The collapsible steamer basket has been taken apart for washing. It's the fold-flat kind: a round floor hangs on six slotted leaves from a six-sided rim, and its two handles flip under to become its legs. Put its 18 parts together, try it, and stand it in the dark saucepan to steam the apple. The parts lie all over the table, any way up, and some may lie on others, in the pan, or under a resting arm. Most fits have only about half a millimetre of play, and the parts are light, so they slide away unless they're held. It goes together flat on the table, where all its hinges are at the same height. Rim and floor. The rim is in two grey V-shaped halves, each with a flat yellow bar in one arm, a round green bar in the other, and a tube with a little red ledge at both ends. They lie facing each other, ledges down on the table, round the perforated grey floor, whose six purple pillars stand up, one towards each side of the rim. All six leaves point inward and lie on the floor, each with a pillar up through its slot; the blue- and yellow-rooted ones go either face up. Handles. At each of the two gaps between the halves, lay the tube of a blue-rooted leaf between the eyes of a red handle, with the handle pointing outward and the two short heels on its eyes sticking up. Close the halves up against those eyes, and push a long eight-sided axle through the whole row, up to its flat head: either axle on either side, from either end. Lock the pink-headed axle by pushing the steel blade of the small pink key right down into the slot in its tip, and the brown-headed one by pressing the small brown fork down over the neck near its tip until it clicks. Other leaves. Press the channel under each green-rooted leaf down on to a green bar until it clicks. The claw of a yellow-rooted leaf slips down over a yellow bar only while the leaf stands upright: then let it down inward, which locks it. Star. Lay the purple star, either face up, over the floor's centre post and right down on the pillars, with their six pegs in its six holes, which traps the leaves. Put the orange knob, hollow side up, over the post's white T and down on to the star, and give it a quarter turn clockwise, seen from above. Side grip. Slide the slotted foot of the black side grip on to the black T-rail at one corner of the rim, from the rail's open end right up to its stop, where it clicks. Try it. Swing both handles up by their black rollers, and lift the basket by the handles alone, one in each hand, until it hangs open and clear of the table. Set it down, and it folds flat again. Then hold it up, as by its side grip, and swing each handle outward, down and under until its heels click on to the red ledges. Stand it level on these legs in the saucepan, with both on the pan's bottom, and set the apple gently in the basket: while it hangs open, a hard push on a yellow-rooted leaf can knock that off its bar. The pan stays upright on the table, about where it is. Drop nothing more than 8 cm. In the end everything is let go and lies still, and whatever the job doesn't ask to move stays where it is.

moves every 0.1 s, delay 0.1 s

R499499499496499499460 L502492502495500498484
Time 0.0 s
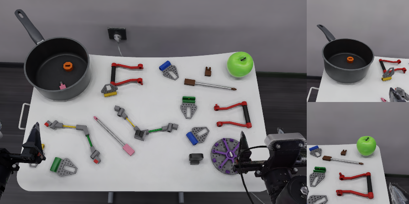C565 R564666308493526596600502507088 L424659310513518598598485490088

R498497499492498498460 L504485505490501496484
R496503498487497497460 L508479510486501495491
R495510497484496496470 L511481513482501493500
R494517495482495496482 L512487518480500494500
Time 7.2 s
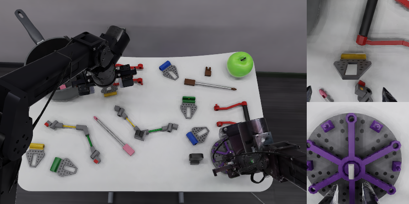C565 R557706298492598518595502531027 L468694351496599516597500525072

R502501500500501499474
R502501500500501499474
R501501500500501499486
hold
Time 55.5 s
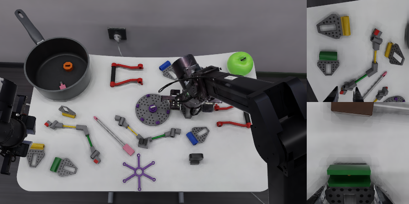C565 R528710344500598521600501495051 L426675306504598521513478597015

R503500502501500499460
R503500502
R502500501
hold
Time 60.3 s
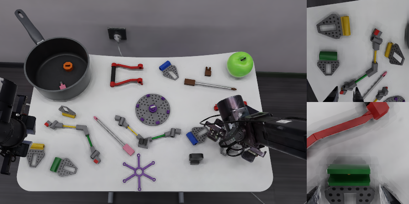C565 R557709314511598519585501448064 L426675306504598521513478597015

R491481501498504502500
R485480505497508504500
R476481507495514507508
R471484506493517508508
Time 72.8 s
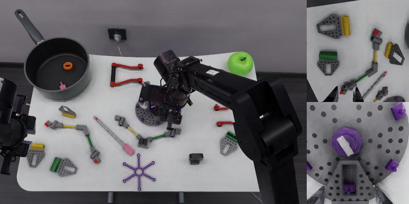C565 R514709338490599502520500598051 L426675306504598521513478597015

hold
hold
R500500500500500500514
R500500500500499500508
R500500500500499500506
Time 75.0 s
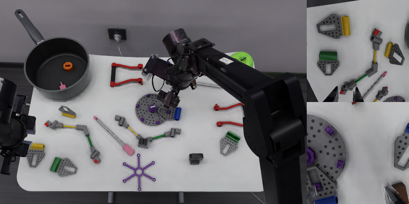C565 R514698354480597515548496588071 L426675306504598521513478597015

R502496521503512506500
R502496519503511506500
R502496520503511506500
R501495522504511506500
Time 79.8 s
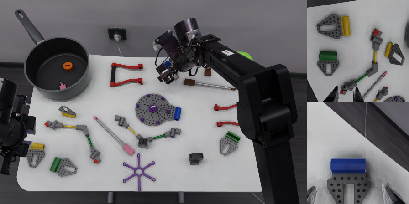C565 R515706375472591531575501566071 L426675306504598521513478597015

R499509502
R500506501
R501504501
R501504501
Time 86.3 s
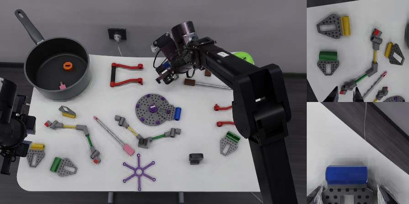C565 R514710376472591531575500566051 L426675306504598521513478597015

R501500500500500500460
R501500500500500500460
R501500500500500500460
hold
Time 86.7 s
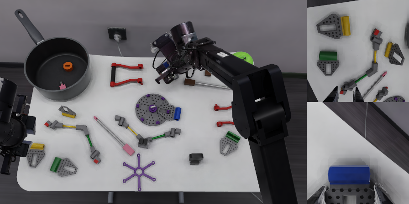C565 R514710376472591531575500566051 L426675306504598521513478597015

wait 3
R501492500
R501485500
R495476495500497499490
R487467493501493500490
R477466488502488500490
R469471481501485500490
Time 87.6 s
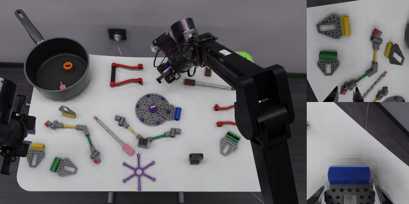C565 R513703373473592528571499570051 L426675306504598521513478597015

R472480482500487500490
R474484481500486501490
R472484478501484501490
R478485483501487501490
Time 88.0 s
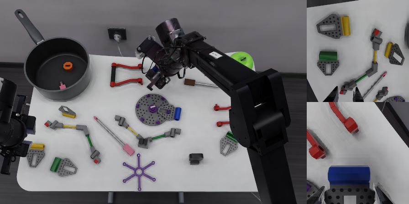C565 R504699364472594521558499582051 L426675306504598521513478597015

R476488480500486501490
R473490475500484501490
R478490481500487501490
R477492479500486502490
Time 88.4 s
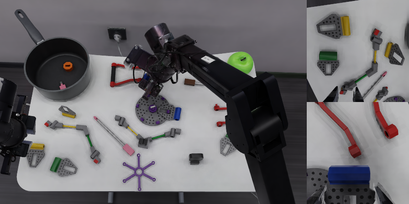C565 R496698356471594515543499590051 L426675306504598521513478597015

R476494477500485502490
R480495481500488502490
R483499485500490502490
R485502487500491502490
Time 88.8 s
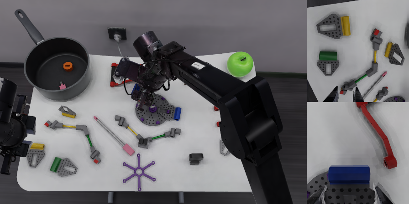C565 R491700348470595509530500595051 L426675306504598521513478597015

R487504488501492502490
R488504491501493503490
R488502493501494503490
R489500495501495503490
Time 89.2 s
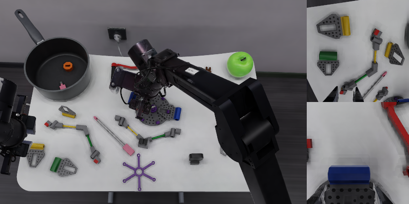C565 R489703345470595507523500597051 L426675306504598521513478597015

R491499497500497503490
R492501498500498503490
R493503499500498503490
R494504500500498503490
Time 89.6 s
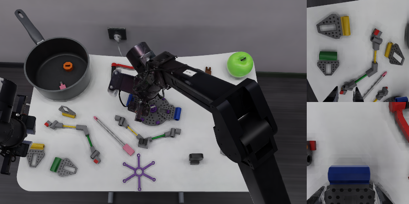C565 R489704344470595507521500598051 L426675306504598521513478597015

R494504500500499503490
R494501500500499503490
R494498500500499503490
R494497500500499503490
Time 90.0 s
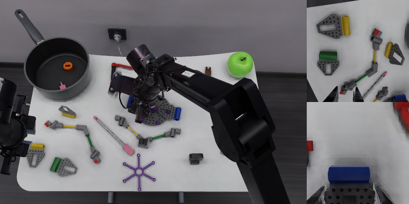C565 R489706344470595506521500598051 L426675306504598521513478597015

R494497500500499503490
R494497500500499503490
R494497500500499503490
R493497500500499503490
R495497500
R497498500
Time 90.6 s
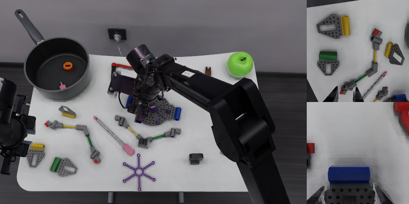C565 R488706344468595506520501598051 L426675306504598521513478597015

R497498500
R497497500
R498498500
R498498500
R498498500
R498498500
R497498500
R498498500
R499498500
R498498500
R498498500
R499498500
hold
R499498501
R499498501
R499498501
R499498500
R497497501
R496496502
R497497501
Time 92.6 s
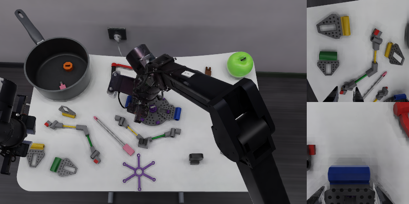C565 R487705344467594507520500598051 L426675306504598521513478597015

R498499499
hold
hold
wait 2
R500503500
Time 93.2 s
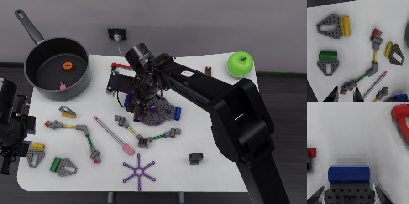C565 R487705344467594506520500598051 L426675306504598521513478597015

R500506500
R500507500
R500507500
R500508500
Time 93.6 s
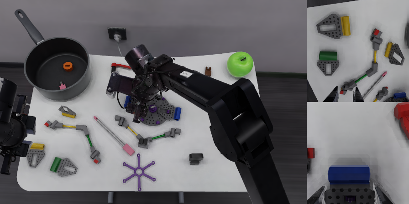C565 R487707344468594506520501598051 L426675306504598521513478597015

R500506501
R500504501
R500504500
R500503501
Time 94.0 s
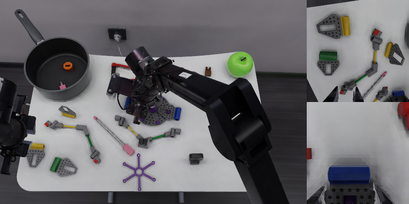C565 R487709344468594506520500598051 L426675306504598521513478597015

hold
hold
hold
hold
R500500500500500500514
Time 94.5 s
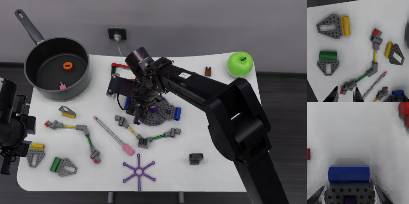C565 R486709344467594506520501598051 L426675306504598521513478597015

R500500500500500500508
R500500500500500500506
hold
hold
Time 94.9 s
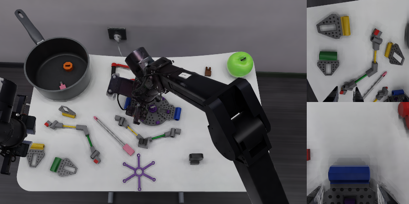C565 R487709344468594506520501598059 L426675306504598521513478597015

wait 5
R500493500
R500486499
R510477502501499498500
R520470505502499497500
R529473507503497496514
R538480508503497494514
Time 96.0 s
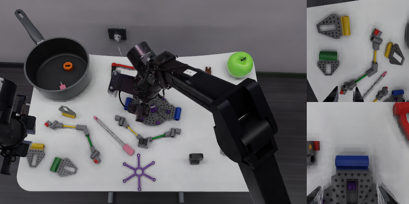C565 R491701345469595506518499598064 L426675306504598521513478597015

R542485505502497493509
R528490502502497494500
R527491501502497495500
R534492501502497494500
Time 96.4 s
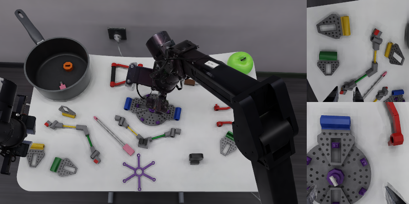C565 R503697346474596507515497599072 L426675306504598521513478597015

R539490500501496493500
R529492502502497494500
R529493499501497494500
R534494496501496494500
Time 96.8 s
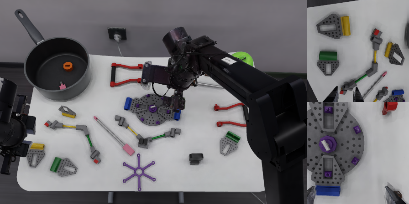C565 R514695347479598507511495599072 L426675306504598521513478597015

R540493494500495493500
R531494499501497494500
R528496495500496494500
R532496492500495494500
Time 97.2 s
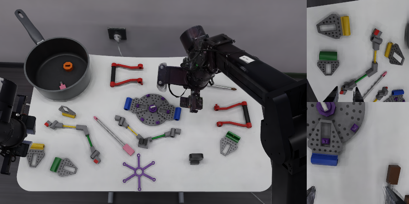C565 R526693346485599506507495600072 L426675306504598521513478597015

R539495490499495493500
R531496495500497494500
R529498492499496494500
R532500488498495494500
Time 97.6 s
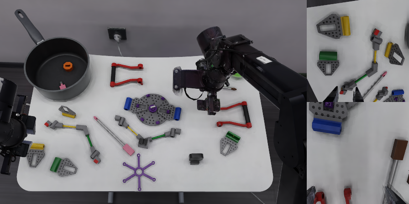C565 R537693343490599505502495600072 L426675306504598521513478597015

R535500486498495494500
R530499491499496494500
R522502491499496495500
R518505491499497496500
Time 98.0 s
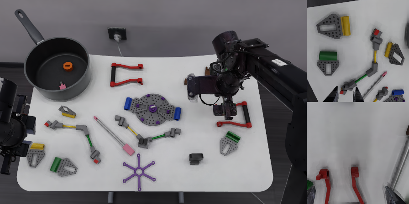C565 R548693340495600502497497600072 L426675306504598521513478597015

R516506491499497497500
R516504495500498497500
R513503496500498497500
R510502496500498497500
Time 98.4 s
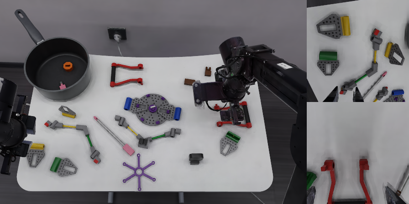C565 R552696337496600501494499600072 L426675306504598521513478597015

R510502496500499497500
R510501496
R510501496500499497500
R509501497499498497500
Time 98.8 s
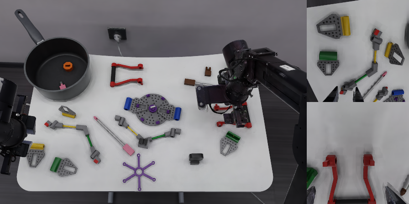C565 R554697336497600501494499600072 L426675306504598521513478597015

R507500498
R505500498
R504500498
R504500498
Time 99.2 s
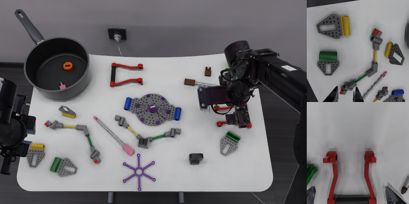C565 R555697336498600501492499600072 L426675306504598521513478597015

R504500498
R504500498
R503500498
R501500498
hold
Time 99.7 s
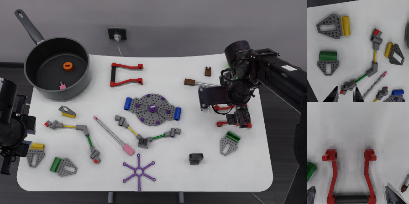C565 R556697336499600501492499600072 L426675306504598521513478597015

hold
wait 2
R500509499
R501517499
R501520501
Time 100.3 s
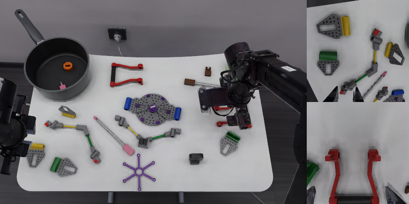C565 R556700335500600499492501600072 L426675306504598521513478597015

R500516502
R500513502
R500511502
R500510502
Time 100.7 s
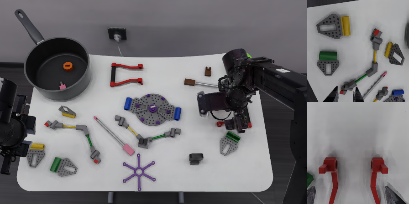C565 R556705335500600500492500600072 L426675306504598521513478597015

R500509502
R500508501
R500508501
R500509501
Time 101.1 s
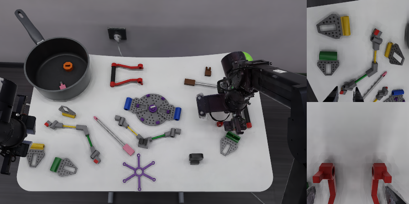C565 R556708335500600500492500600072 L426675306504598521513478597015

R500508501
R500504501
R500502501
hold
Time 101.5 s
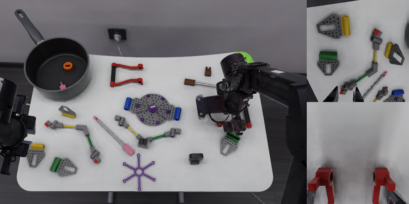C565 R556709335500600500492500600072 L426675306504598521513478597015

hold
R500501501500501500460
R500501501500501500460
R500501501500500500460
R501501501500500500460
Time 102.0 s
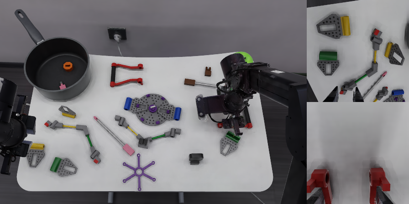C565 R556709335500600500492500600052 L426675306504598521513478597015

R501501501500500500460
R500501501500500500460
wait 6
R500493500
R501485500
R491480502500503500490
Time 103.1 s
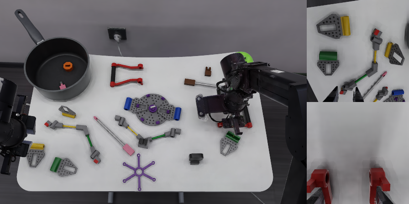C565 R556708335500600499492501600052 L426675306504598521513478597015

R481478504501506500490
R471482504500509500490
R464484503500510500490
R471489501500509500490
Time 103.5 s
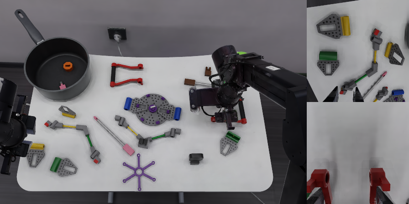C565 R547701338500600501500499600052 L426675306504598521513478597015

R471493498499510500490
R468494498499511500490
R470494499500510500490
R473498497500509500490
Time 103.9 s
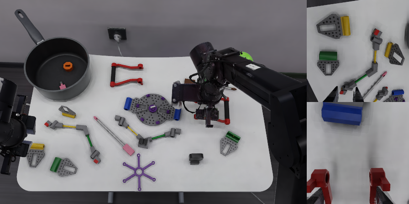C565 R535700337500600501510499600052 L426675306504598521513478597015

R479501497499508500490
R484502497499507500490
R486501498500505500490
R487500499501504500490
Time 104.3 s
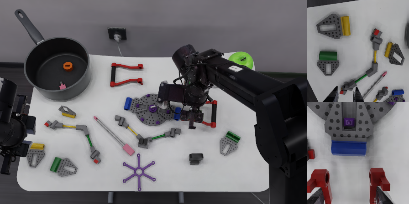C565 R528701336500600499517501598052 L426675306504598521513478597015

R489499499501504500490
R493498500
R497501501
R499504502
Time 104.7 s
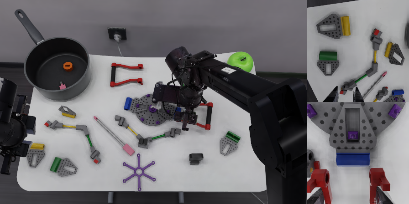C565 R525702335500600500520500598052 L426675306504598521513478597015

R499506502
R500506501
R500503500
hold
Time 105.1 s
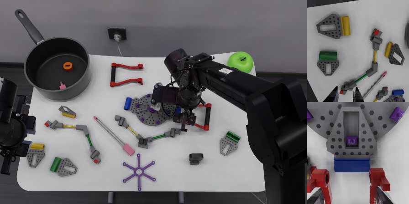C565 R525704335500600500520500598052 L426675306504598521513478597015

hold
hold
hold
R500501501500501500490
R501503502500502499490
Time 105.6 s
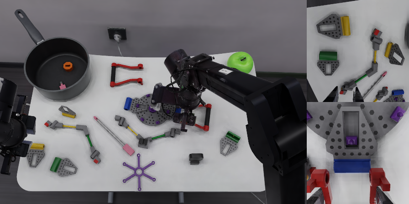C565 R525704335500600500520500598052 L426675306504598521513478597015

R500506502
R500507501
R499505501
R499505501
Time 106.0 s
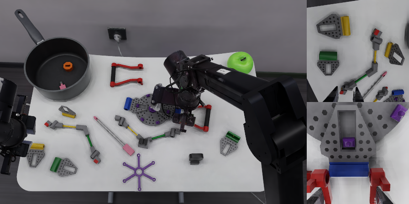C565 R525706336501600500522500598052 L426675306504598521513478597015

R500507500
R500506500
R500505500
R500503500
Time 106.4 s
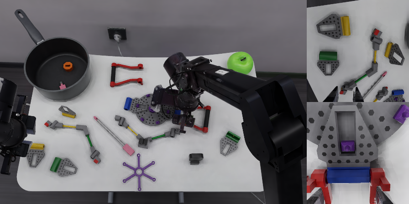C565 R525708336501600500522500598052 L426675306504598521513478597015

hold
hold
hold
R500500500500500500514
